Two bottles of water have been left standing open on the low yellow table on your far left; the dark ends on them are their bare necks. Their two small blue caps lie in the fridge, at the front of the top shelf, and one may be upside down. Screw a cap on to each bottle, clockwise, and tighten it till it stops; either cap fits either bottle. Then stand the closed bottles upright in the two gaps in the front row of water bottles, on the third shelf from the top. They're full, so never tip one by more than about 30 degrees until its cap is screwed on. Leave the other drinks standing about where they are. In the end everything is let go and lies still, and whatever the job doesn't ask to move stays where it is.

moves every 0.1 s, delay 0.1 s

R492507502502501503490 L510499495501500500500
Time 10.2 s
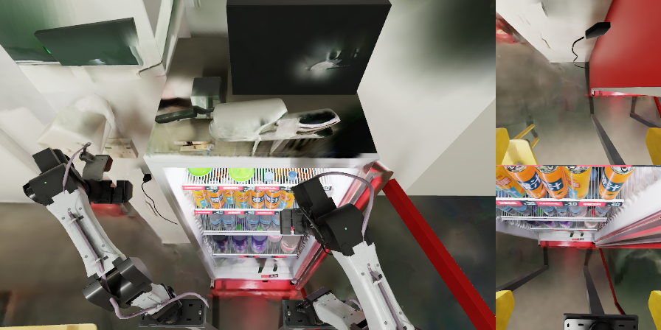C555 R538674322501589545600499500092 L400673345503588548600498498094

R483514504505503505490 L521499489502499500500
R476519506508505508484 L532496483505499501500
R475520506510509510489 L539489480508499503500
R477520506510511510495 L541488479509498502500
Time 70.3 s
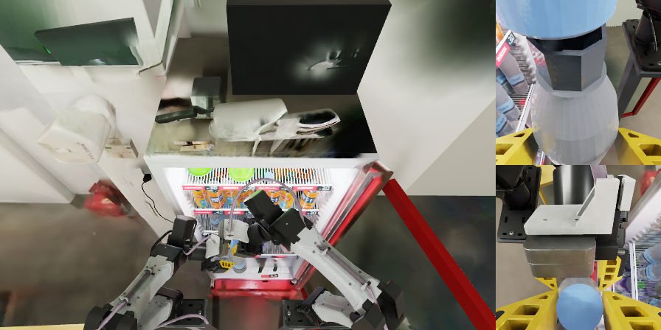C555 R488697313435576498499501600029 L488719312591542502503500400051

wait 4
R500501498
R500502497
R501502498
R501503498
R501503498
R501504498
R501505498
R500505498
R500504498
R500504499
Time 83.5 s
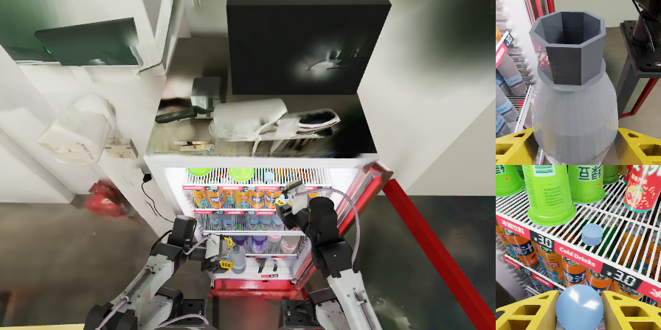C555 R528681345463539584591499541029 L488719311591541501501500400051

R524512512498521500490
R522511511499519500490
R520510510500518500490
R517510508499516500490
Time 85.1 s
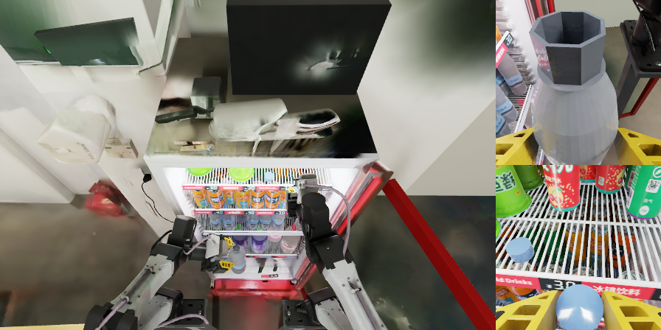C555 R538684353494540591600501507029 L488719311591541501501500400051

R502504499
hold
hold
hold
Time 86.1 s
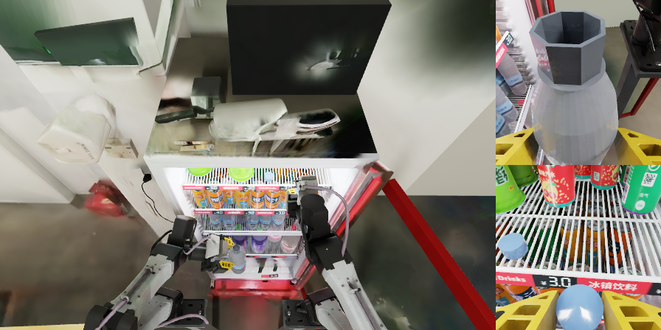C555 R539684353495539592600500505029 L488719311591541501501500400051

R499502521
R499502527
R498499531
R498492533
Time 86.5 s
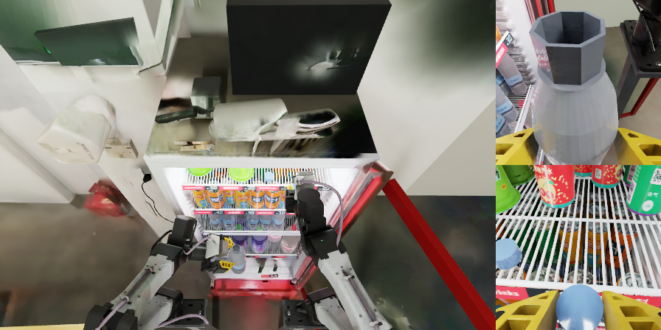C555 R538689360497542591600500504029 L488719311591541501501500400051

R498488532503498500490
R498488528503497500490
R499489524502497500490
R499491519502497499490
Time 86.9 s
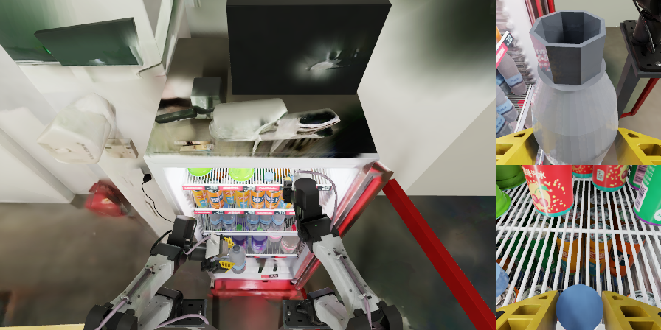C555 R537691368496543590600501503029 L488719311591541501501500400051

R499491516503498499490
R499493513503498499490
R500493511502498499490
R500497508
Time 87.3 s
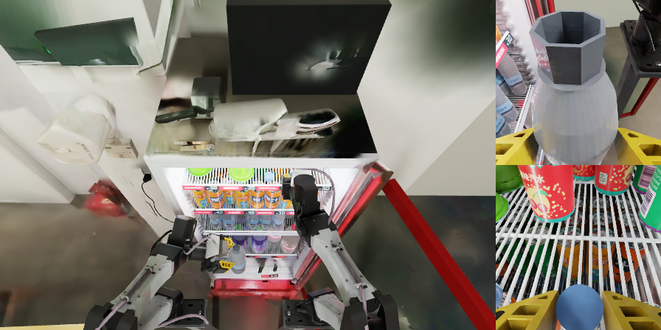C555 R537691371496541591600501504029 L488719311591541501501500400051

R500499507
R501500506
R501504505
R501507504
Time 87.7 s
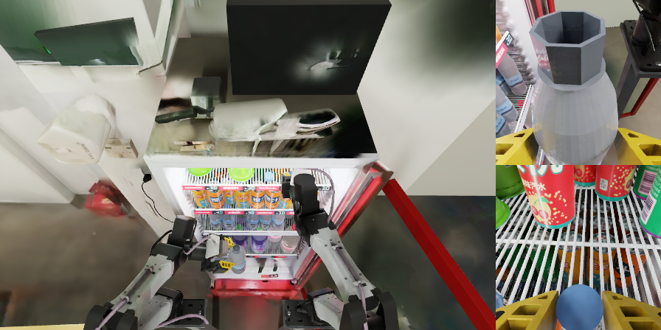C555 R537690372496539592600501504029 L488719311591541501501500400051

R501508503
R501508503
R501507503498498499515
R501506503498498499515
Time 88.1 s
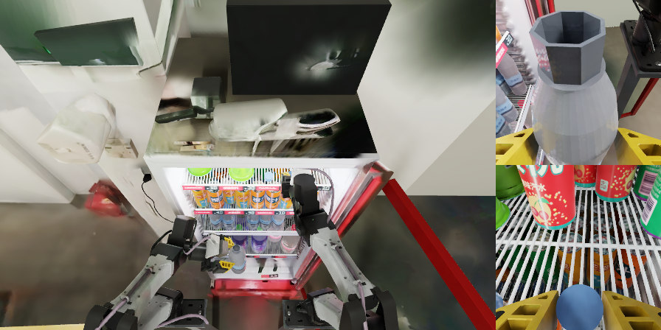C555 R536690372496539592600501504030 L488719311591541501501500400051

R502506502498498499513
R502506502
R501505502
R499503501
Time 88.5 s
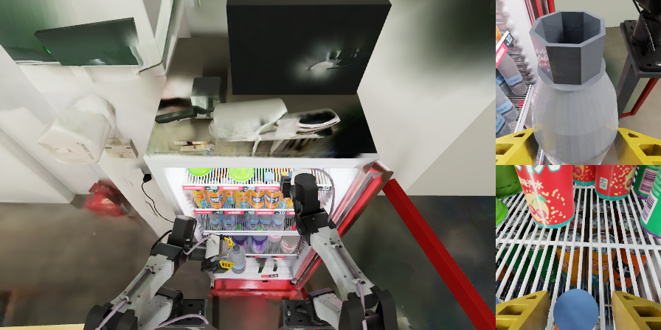C555 R537691372495540592600501505043 L488719311591541501501500400051

hold
hold
hold
hold
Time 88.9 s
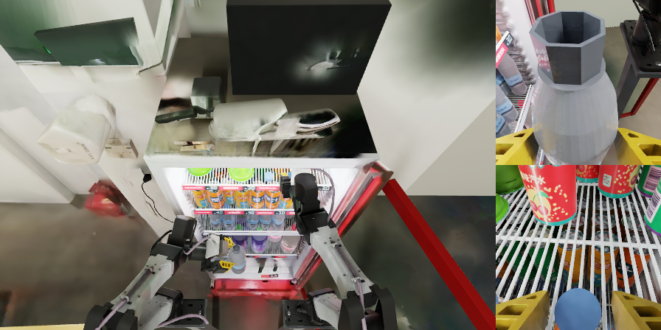C555 R537692372494540591600501506043 L488719311591541501501500400051

R501496496
R501492492
R501486483
R501477476503501500500
R497474468505501501500
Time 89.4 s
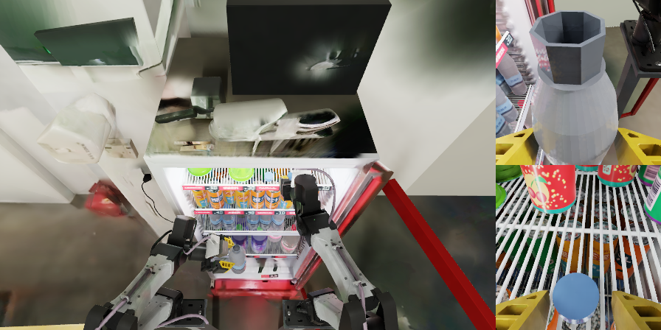C555 R538691368494543590600500506043 L488719311591541501501500400051

R493478463504501501500
R482486467502502501500
R476492476502503501500
R483496486501505502500
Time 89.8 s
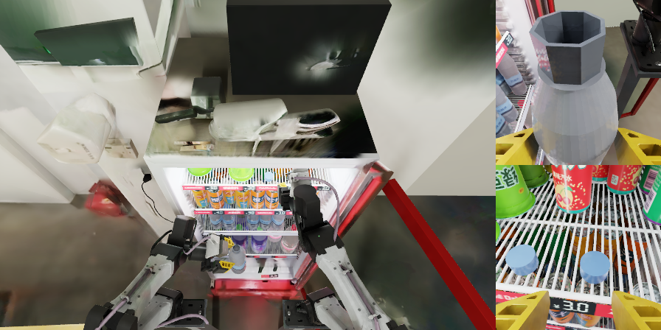C555 R529686357490541591599499512043 L488719311591541501501500400051

R488497492501507502500
R489496495502507502500
R486495496502506502500
R489494498502506502500
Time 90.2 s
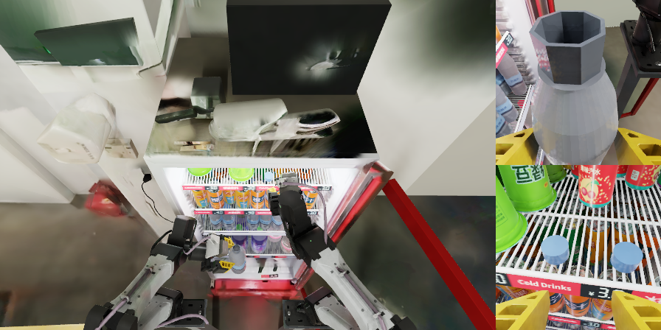C555 R523688355491542590599499510043 L488719311591541501501500400051

R494492499502506502500
R495489500503506502500
R494487500503505503500
R493485501504504503500
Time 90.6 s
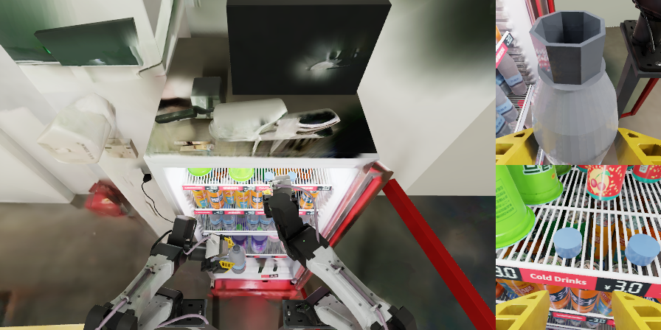C555 R521689354493543590600498509043 L488719311591541501501500400051

R493483501504504503500
R492482501504504503500
R493481501504504504500
R496482501504504504500
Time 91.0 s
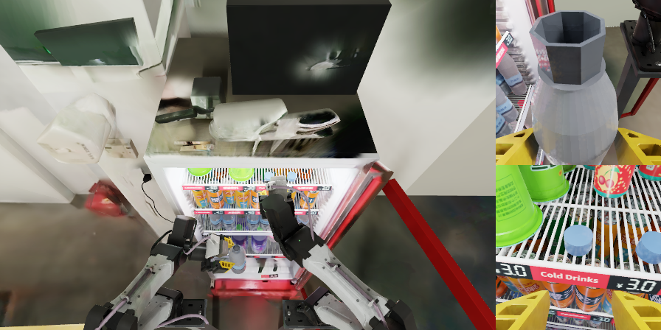C555 R518689354493543590600498509043 L488719311591541501501500400051

R499482501504504504500
R499483501504503503500
R499483502504503503500
R499483501504503503500
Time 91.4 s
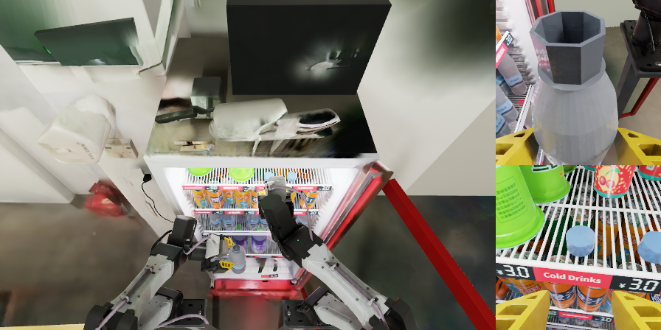C555 R518689354494543590600498508043 L488719311591541501501500400051

R499483501504503503500
R500486501503503503500
R501491501502502502500
R501496500
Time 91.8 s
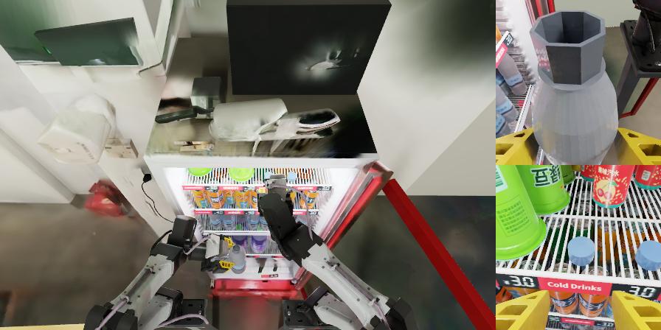C555 R518685355495540591600500505043 L488719311591541501501500400051

hold
hold
hold
R499503509
R498506518
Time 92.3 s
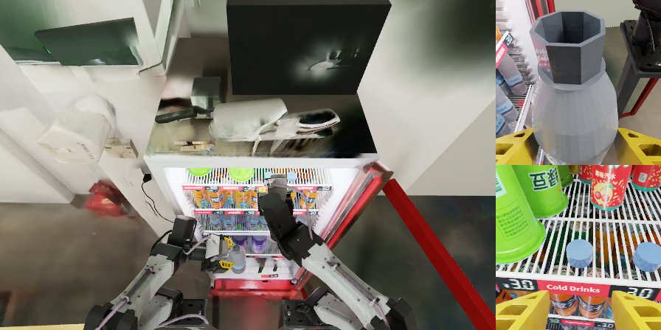C555 R518685355495540592600501505043 L488719311591541501501500400051

R497510527
R498513529
R497511527499497498500
R496508520500496498500
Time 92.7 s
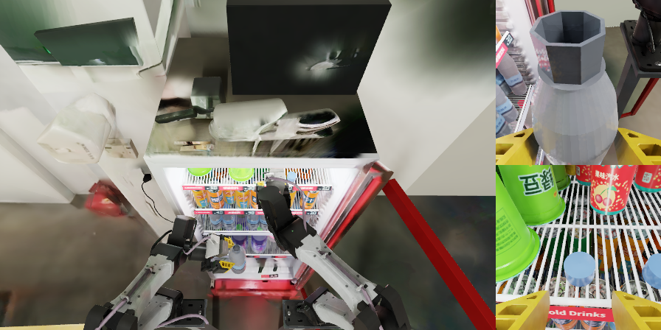C555 R517689363497540592600502502043 L488719311591541501501500400051

R496506517500496499500
R498506515500496499500
R498506515500497499500
R498505513500497499500
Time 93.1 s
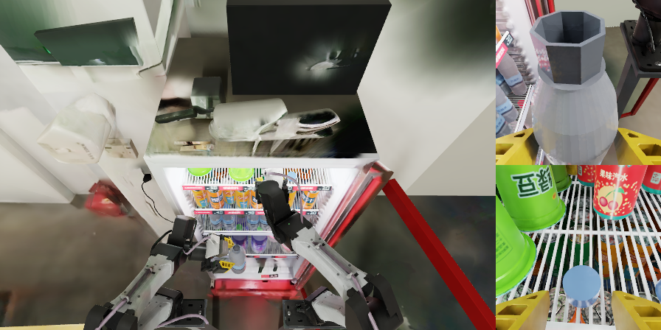C555 R517691368496539592600501503043 L488719311591541501501500400051

R498504512500497499500
R499504512500497499500
R499505512
R498505511500497499500
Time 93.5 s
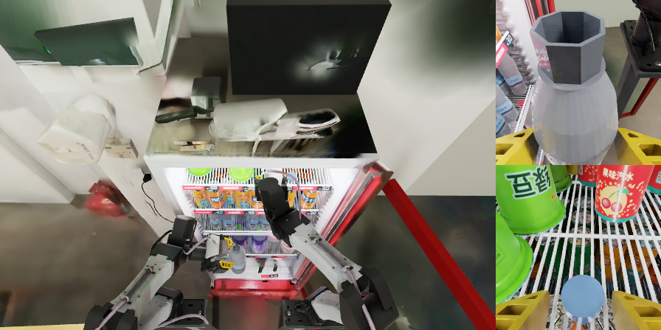C555 R516692370496539592600501504043 L488719311591541501501500400051

R498504508
R499502505
R500500504
R500500504
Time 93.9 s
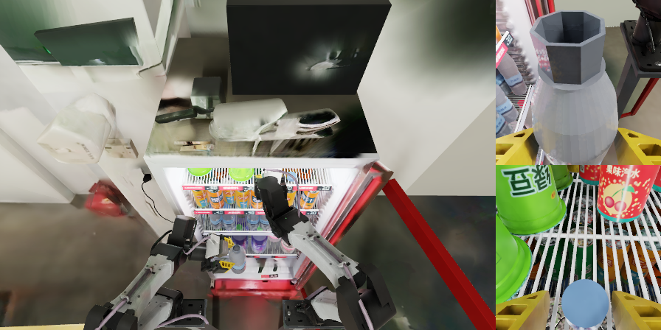C555 R516693371496540592600501504043 L488719311591541501501500400051

R500500504
R499501503
R499501502
hold
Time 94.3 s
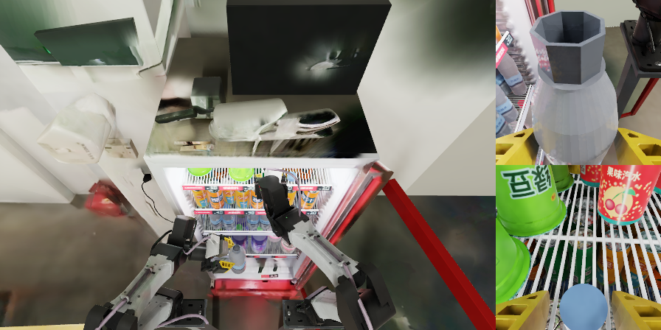C555 R516693372494540592600501506043 L488719311591541501501500400051

hold
hold
hold
hold
R500500500500501500460
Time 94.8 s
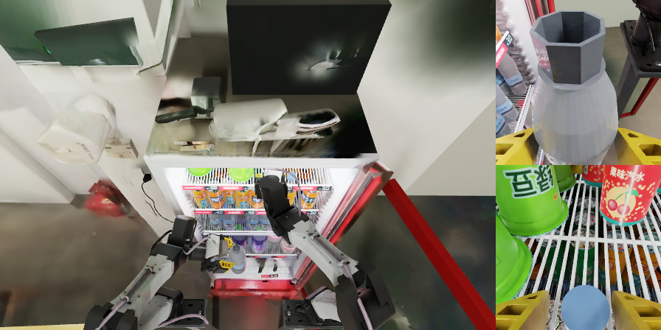C555 R516693372494540592600501507036 L488719311591541501501500400051

R500500500500501500460
R501500500500501500472
R501500500500500500473
R501500500500500500473
